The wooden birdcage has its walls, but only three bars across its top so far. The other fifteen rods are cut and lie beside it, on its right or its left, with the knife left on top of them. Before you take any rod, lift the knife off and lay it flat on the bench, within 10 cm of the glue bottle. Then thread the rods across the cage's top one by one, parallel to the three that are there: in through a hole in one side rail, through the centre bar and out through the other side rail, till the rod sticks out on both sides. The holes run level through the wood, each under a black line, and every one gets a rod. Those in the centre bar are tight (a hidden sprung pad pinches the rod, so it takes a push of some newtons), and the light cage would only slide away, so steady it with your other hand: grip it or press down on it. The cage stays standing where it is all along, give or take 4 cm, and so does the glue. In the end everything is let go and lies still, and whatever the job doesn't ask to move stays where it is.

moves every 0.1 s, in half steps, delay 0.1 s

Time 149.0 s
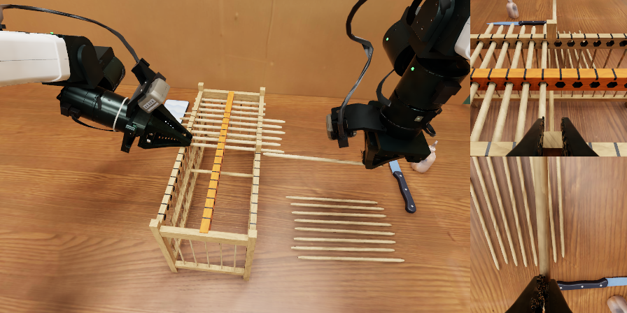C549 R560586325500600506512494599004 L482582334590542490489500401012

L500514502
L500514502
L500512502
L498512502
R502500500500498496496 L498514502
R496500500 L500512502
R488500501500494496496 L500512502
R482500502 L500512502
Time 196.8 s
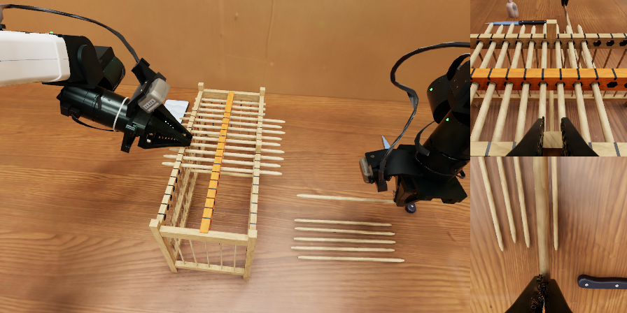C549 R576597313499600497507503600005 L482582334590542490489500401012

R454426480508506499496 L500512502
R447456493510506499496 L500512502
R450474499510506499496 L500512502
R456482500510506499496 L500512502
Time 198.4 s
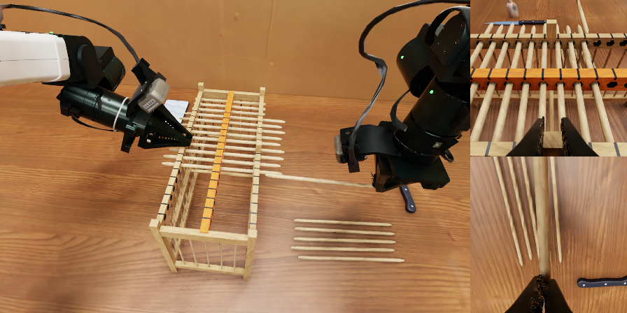C549 R561587313500600504512496599005 L482582334590542490489500401012

R493500487 L500512502
R493500487 L500512502
R495498490 L500512502
R498498496 L500512502
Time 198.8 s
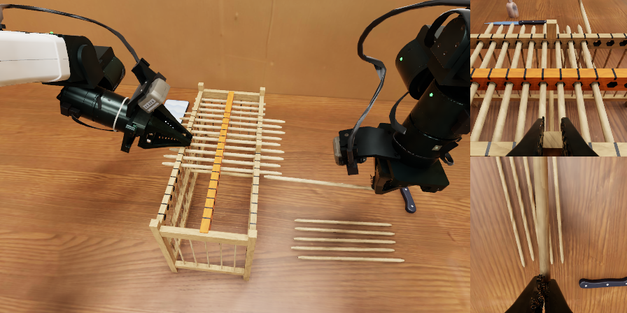C549 R560587312500600505512495599005 L482582334590542490489500401012

L500512502
L500512502
L500512502
L500512502
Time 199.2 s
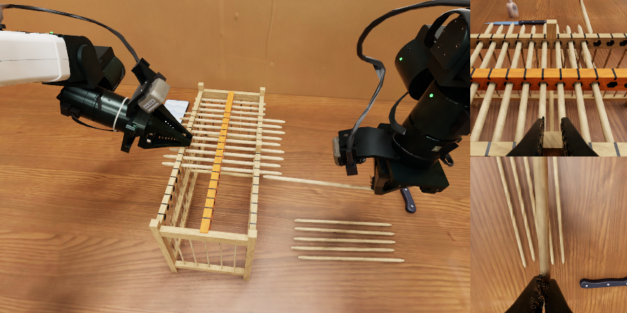C549 R560587312500600505513495599005 L482582334590542490489500401012

L500512502
R498500500 L500512502
R494500501500496498496 L500512502
R488500499500494498496 L500512502
R484500499500492498496 L500512502
R482500500500496498496 L500512502
R482500502500502500496 L500512502
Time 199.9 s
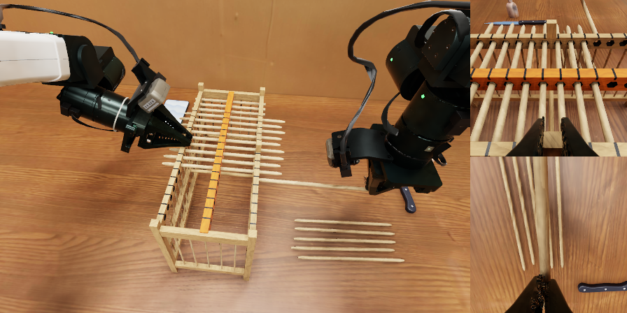C549 R557587312501600505509495599005 L482582334590542490489500401012

R472502503 L500512502
R464502503 L500512502
R458504506500500500496 L500512502
R454506506 L500512502
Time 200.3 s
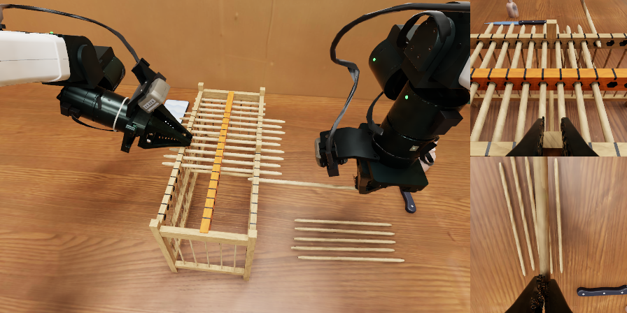C549 R552587312501600506510494599005 L482582334590542490489500401012

R454506506 L500512502
R456506506 L500512502
R470506507 L500512502
R473506509 L500512502
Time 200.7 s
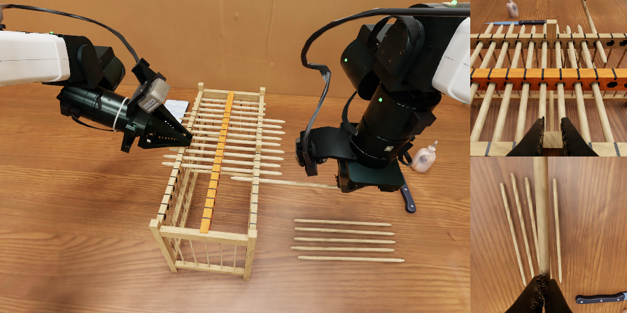C549 R546587313502600507511493599005 L482582334590542490489500401012

R473506509 L500512502
R471504511 L500512502
R479504510 L500512502
R481504510 L500512502
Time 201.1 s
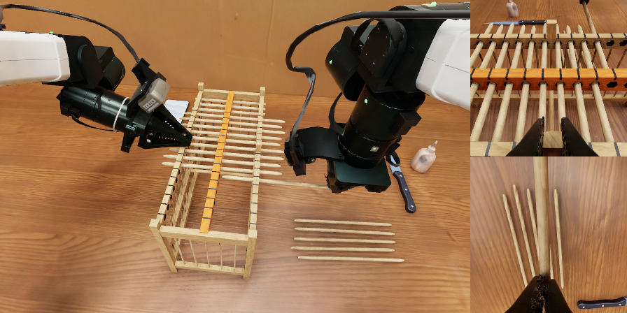C549 R542587313501600507512493599004 L482582334590542490489500401012

R479504510 L500512502
R477502510 L500512502
R477502510 L500512502
R483502510 L500512502
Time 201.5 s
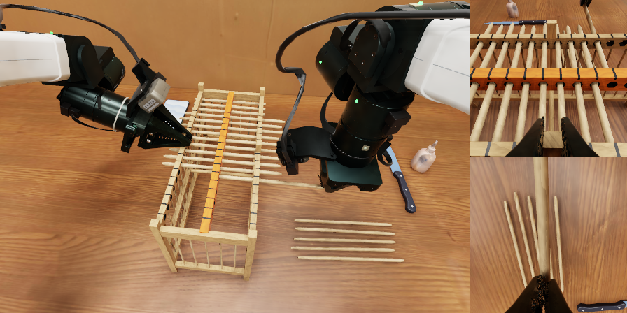C549 R540587313501600507511493599005 L482582334590542490489500401012

R487504509 L500512502
R491504509 L500512502
R491504509 L500512502
R491504509 L500512502
R491504509 L500512502
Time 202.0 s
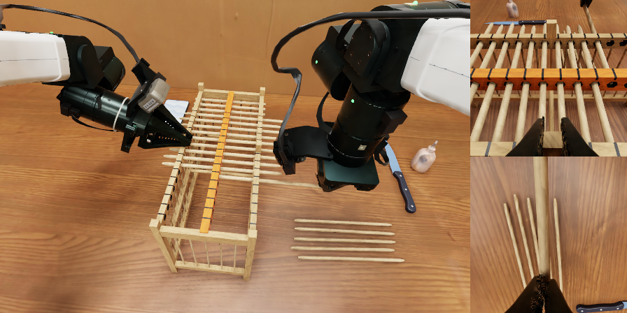C549 R539587313502600507511493599005 L482582334590542490489500401012

R493504507 L500514502
R494504505 L500512502
R496502502 L500512502
R496502502 L500512502
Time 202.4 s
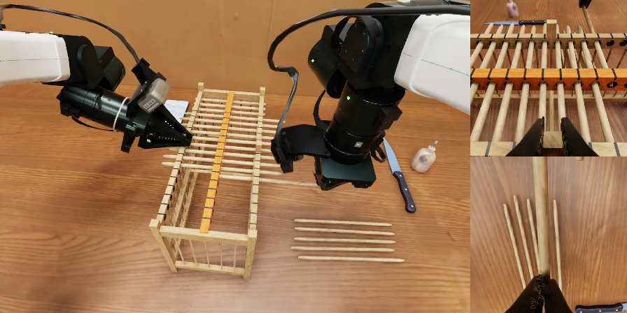C549 R539587314502600506510494599004 L482582334590542490489500401012

R496504502 L500512502
R496502502 L500512502
L500512502
L500512502
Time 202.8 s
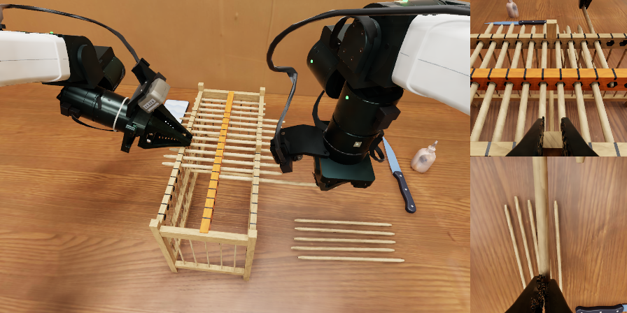C549 R538588314502600505510495599005 L482582334590542490489500401012

L500512502
L500512502
R490500501 L500512502
R482502502 L500512502
R470502501500500504496 L500512502
R458502502 L500512502
R450502503 L500512502
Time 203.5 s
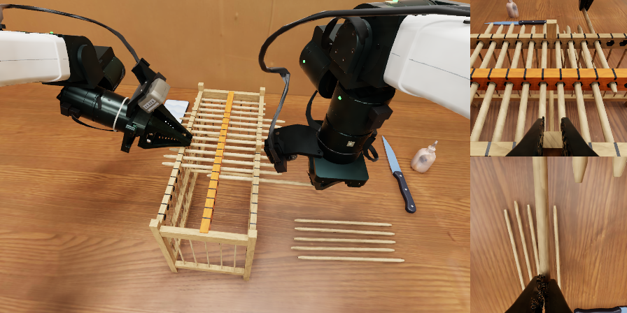C549 R535588315502600506509494599005 L482582334590542490489500401012

R446500503 L500512502
R444500503499502506496 L500512502
R440500503499502506496 L500512502
R438500504499502508496 L500512502
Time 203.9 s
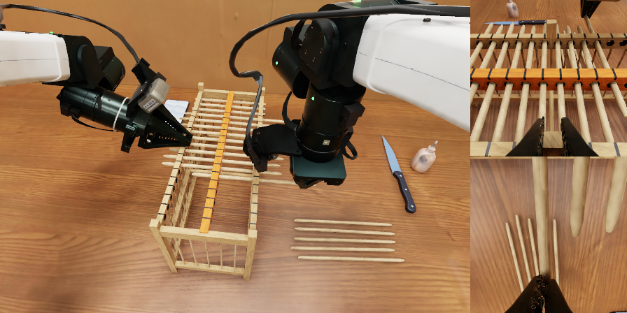C549 R529588315504600505509494599005 L482582334590542490489500401012

R434500504501502510496 L500512502
R432500504499502510496 L500512502
R430500504499502512496 L500512502
R434500506499502512496 L500512502
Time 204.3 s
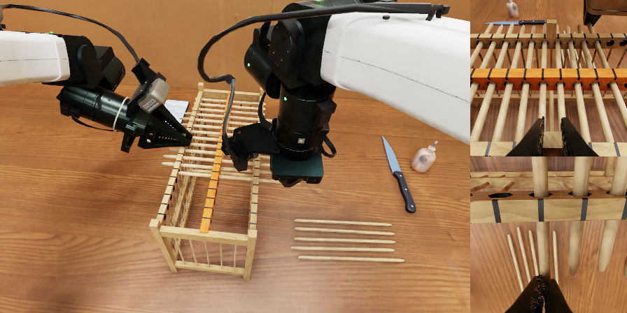C549 R521588316507600506509494599005 L482582334590542490489500401012

R440500505499500514496 L500512502
R452500504499500514496 L500512502
R464502503499500514496 L500512502
R484500501499500512514 L500512502
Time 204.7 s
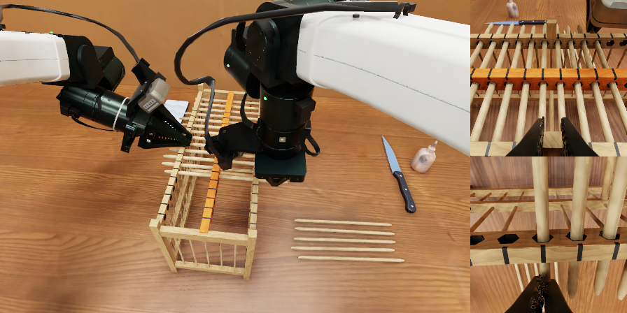C549 R518588316507600506509494599005 L482582334590542490489500401012

R502500500499500512510 L500512502
R534498495499498510506 L500512502
R577498489498500500500 L500512502
R595490485 L500512502
